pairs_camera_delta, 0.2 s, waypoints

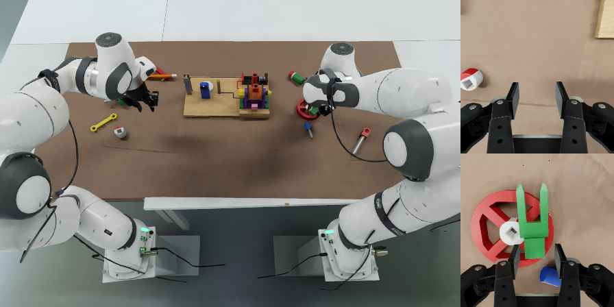R 348 -175 1181, 1 42 91, 68 66 -31, 46. L -320 -171 1087, 3 41 91, 100 0 -4, 45. Camera 1049, -2 -42 -91

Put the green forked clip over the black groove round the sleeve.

R: position x=+0 y=-1 z=+4 rotation rx=+0.2 ry=-0.2 rz=-0.3 | L: rotation rx=-0.1 ry=-0.1 rz=+0.0 grip=-1
